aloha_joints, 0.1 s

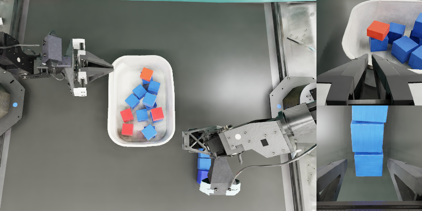R joints 20 7 33 -3 51 -69, -99 -163 36, 5 -1 -100, -1 100 -1, 45. L joints 27 15 69 22 -71 -3, 97 118 75, 11 -97 -23, -99 -11 1, 0. Camera -137 -4 677, 21 -3 -98, 1 -100 4
[0.475, 0.261, 1.204, 0.387, -1.241, -0.058, 0.00, 0.342, 0.122, 0.583, -0.054, 0.889, -1.199, 0.80]

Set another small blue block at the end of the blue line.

[0.473, 0.270, 1.200, 0.399, -1.220, -0.058, 0.00, 0.351, 0.115, 0.567, -0.046, 0.949, -1.190, 0.81]
